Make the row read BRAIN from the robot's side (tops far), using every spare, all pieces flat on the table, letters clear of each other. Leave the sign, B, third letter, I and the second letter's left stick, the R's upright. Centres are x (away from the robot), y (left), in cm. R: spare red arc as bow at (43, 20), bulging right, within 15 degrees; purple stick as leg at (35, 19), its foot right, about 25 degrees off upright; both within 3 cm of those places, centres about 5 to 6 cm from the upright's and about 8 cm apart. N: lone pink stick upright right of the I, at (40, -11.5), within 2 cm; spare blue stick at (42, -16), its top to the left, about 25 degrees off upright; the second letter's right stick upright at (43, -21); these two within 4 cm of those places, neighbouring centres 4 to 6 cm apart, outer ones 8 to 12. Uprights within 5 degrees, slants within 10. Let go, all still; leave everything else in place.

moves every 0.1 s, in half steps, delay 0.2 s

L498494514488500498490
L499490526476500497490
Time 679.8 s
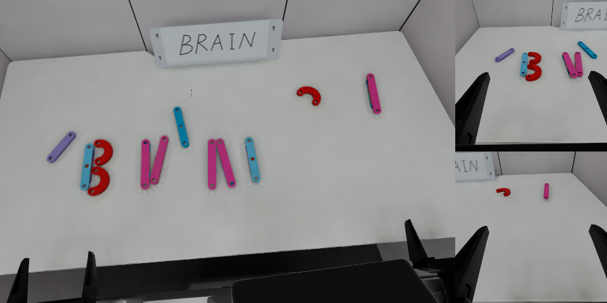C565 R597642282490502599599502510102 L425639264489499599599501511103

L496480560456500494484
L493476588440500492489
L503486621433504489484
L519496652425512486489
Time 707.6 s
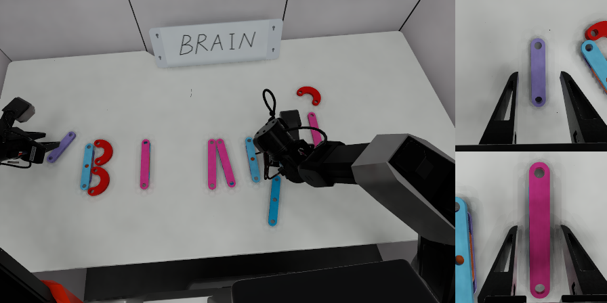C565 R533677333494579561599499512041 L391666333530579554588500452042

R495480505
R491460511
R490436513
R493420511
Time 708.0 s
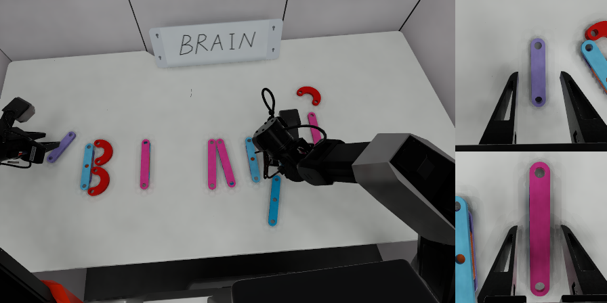C565 R533675334495580560599498512041 L391666333530579554588500452042

R493422475503506504500
R492430438503510504500
R487460398502514500500
R485480381504518501500
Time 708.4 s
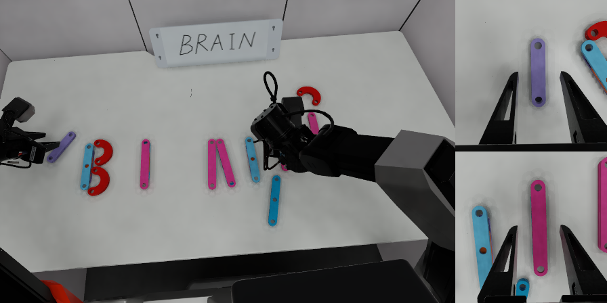C565 R532662329497580560600499507041 L391666333530579554588500452042

R481502379500516498500
R482514387498516498500
R485524415500512498500
R486532436501506496500
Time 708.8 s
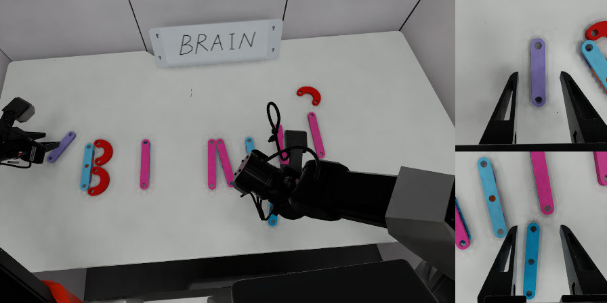C565 R530661307506579561599501489041 L391666333530579554588500452042

R495530463
R498526482
R501514494
R502504498
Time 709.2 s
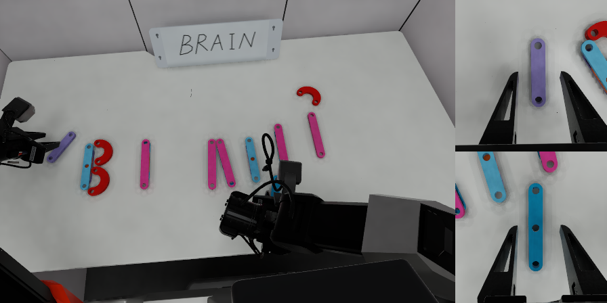C565 R528666298509579561599499487041 L391666333530579554588500452042

R500500500
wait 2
R498524502500502500500
R496548501
R500556500
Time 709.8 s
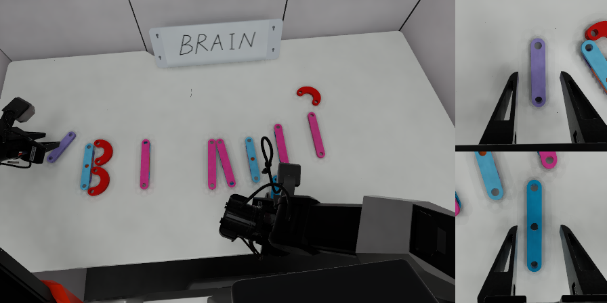C565 R527668298508579561599500486041 L391666333530579554588500452042

R504552501
R504536501
R504526499
R502514500
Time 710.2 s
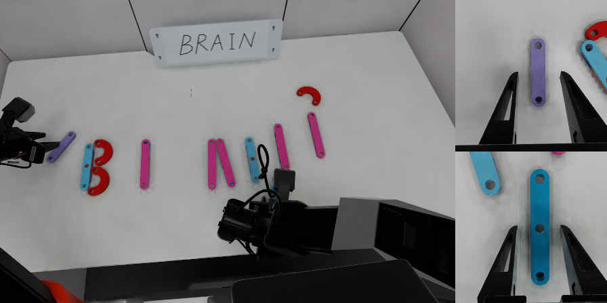C565 R527677298509579561599499486041 L391666333530579554588500452042

R502512500
R504512499498502498468
R504512499498502498468
R502512496496500498482
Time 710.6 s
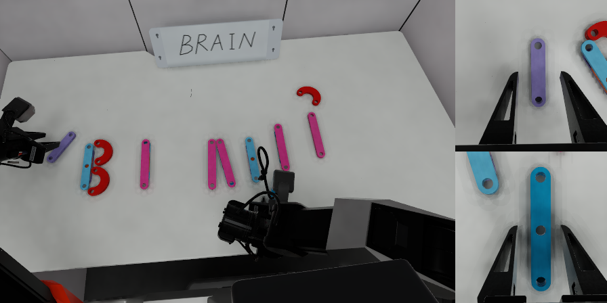C565 R527677299509578562599500486028 L391666333530579554588500452042

R502512496496500499489
R500500498496500499489
R500490498496500498489
R500492498
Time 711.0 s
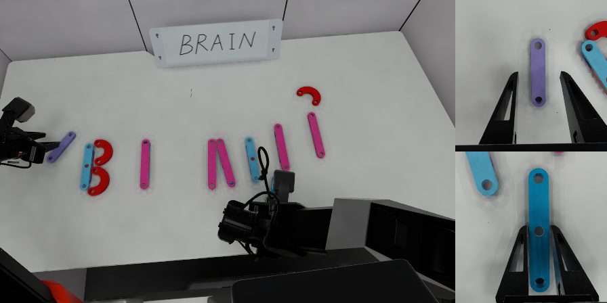C565 R527677299509578562599500486021 L391666333530579554588500452042

R498496502
hold
hold
hold
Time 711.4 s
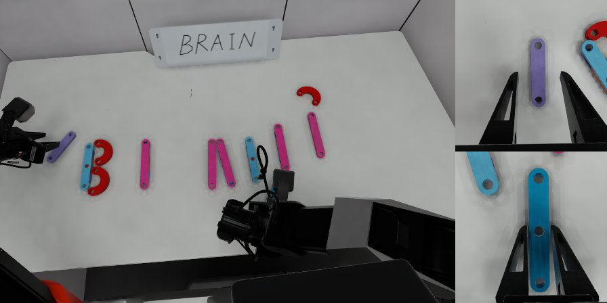C565 R527676298510578561599499486021 L391666333530579554588500452042

R496480503
R489460509
R487438510
R489424507
R511422540501486504490
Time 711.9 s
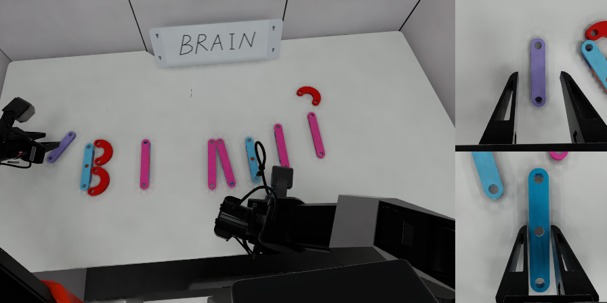C565 R526671299511579561599497486021 L391666333530579554588500452042

R535426573501470504490
R561460605501460508490
R570492618503448508490
R575516621503448506490
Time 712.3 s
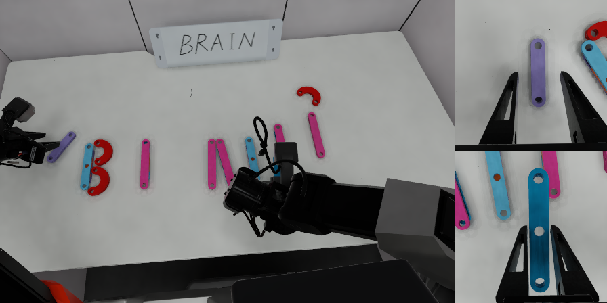C565 R529660311496580560599497510021 L391666333530579554588500452042

R574528618501452504490
R560534598501466504490
R549542577500480502490
R529540542498488498490
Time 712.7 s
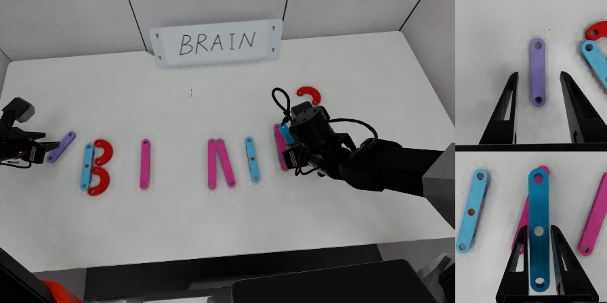C565 R541664334472578555589500546021 L391666333530579554588500452042

R517534522498496498490
R503520506
R500508502
hold
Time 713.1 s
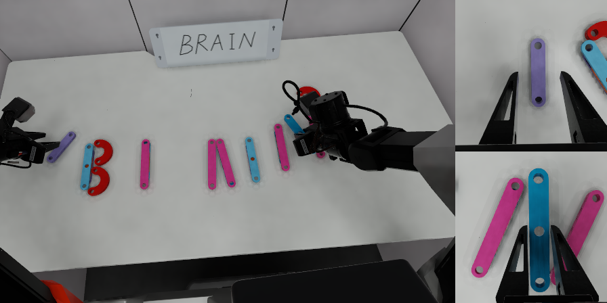C565 R544670340469579553586499552021 L391666333530579554588500452042

hold
hold
R502518500
R504536499
R505540495
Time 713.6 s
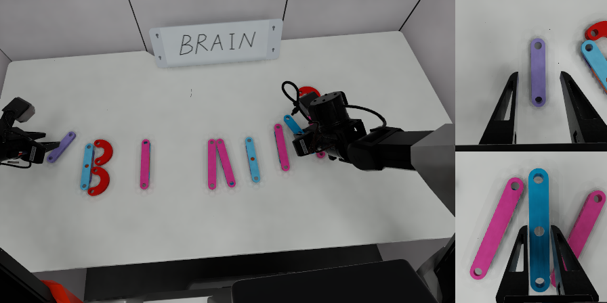C565 R544670340468578553586499552021 L391666333530579554588500452042

R502534496
R500518498
R500510498
R500504500500500500521
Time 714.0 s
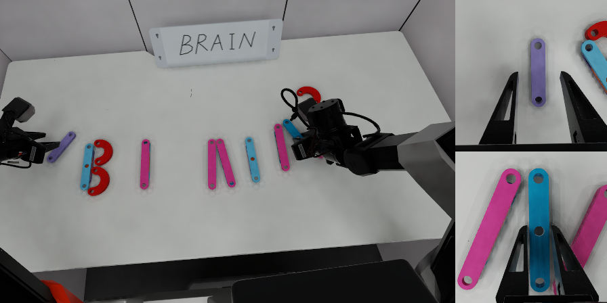C565 R545676340469579553586499552021 L391666333530579554588500452042

R500500500500500500521
R500500500500500500514
hold
hold
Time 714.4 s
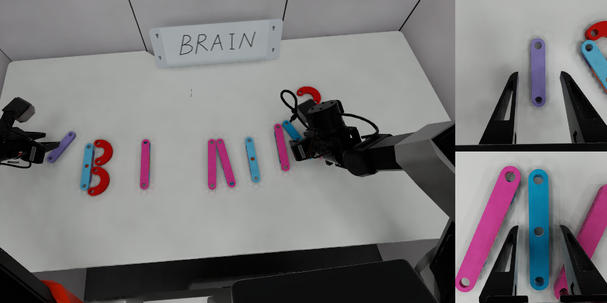C565 R545677340469579553586499552040 L391666333530579554588500452042

hold
R497484506 L504528499
R495468509 L506556499
R492446515 L509564493
R492430515 L507558493
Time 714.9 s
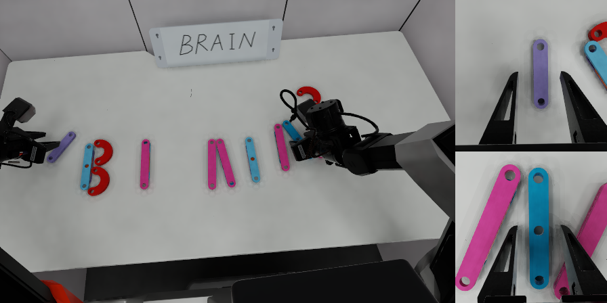C565 R545676340470580551586499552041 L390670333529578556588502452042

R495434509 L504540497
R498444504 L504528499
R500468500 L504518499
R498484502 L504514499
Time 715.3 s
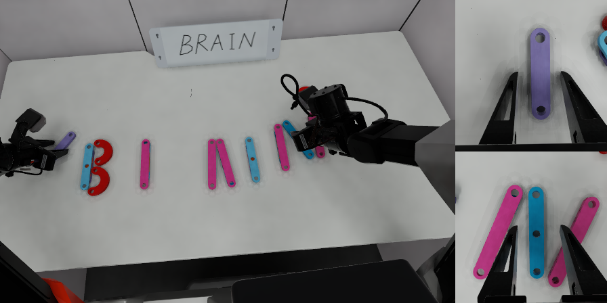C565 R544665341469580552586499552041 L391677333530578555587501452042

R498494500 L504514497498500500468
L505514495496498499468
L505514495496498499482
L503514492496500501490
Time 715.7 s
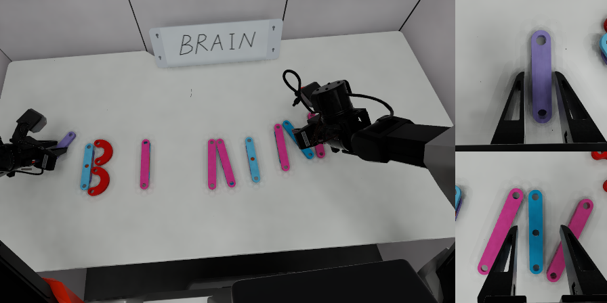C565 R544664341469579552586499552041 L391677333530577556587502451021

L503502494496500501490
L501490496494498499490
L500490498
L502494500
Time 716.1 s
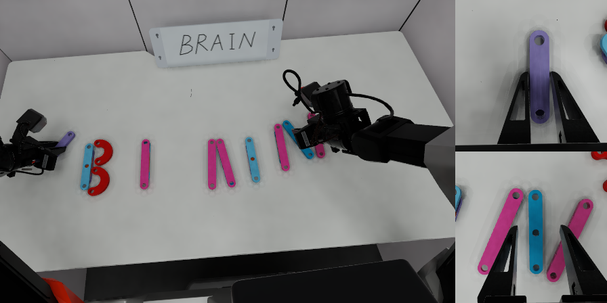C565 R544663341469579552586499552041 L391677333529578555588501452021

L501494504
L501494504
L501496504
L502496502
L502496502
L502496502
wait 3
R509490521500496500505 L497480508
R517478542500490500505 L494460513
R534476583500484502500 L494438515
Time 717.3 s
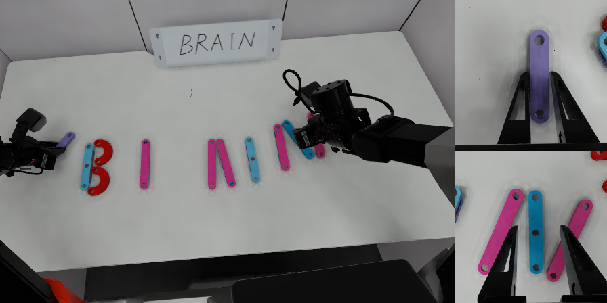C565 R544662342468579552584499554043 L391676333530579553588499452021

R547484609500476500500 L496424512
R556508626498474500500 L537414491504490502490
R556528626496472499500 L576408473504478502490
R547552603496478499500 L621436453504466502490
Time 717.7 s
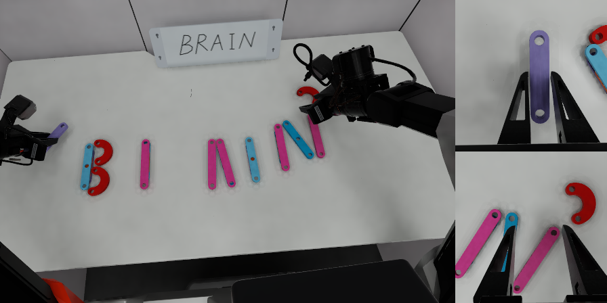C565 R550656360457578546572499569045 L391664334527579554590499457021

R538566580496486499500 L635462451509456507490
R521562541494492499500 L648492444507454505490
R509548521 L648504450506452503490
R503528506 L645510454506452503490
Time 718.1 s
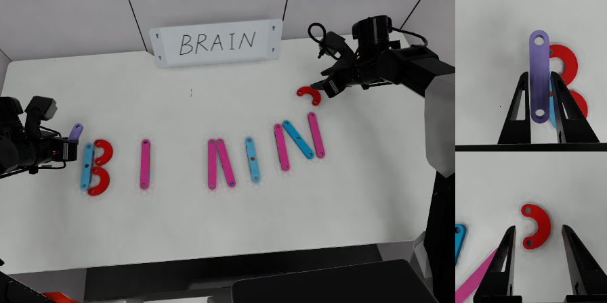C565 R558664376452579540563499578045 L414660326505580560600500492021

R500510502 L645516456504454501490
R500504502 L643522456500460500490
L637530457498464502490
L615536468496476501490
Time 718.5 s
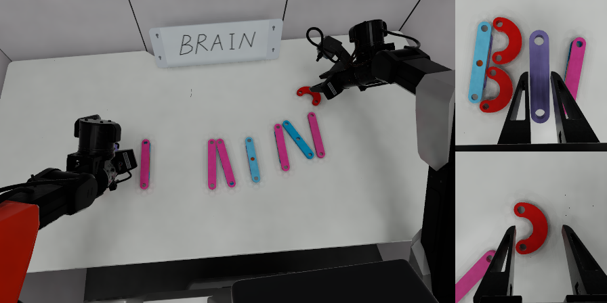C565 R558667376453579538563500578045 L439661317479578559594498535021

L592542476494488503490
L552540485493494505490
L530534490493498505490
L511520495
